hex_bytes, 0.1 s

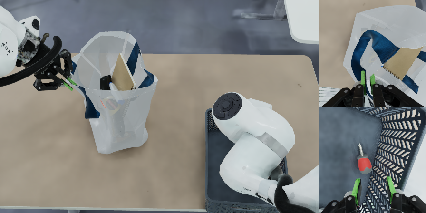R 300 942 475, 45 88 13, 85 -47 23, 44. L -254 817 633, 43 90 9, 65 -38 66, 7. Camera 1045, 0 83 56, 100 0 0

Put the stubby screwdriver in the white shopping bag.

8037F6824800800800701800800800800800800FFF
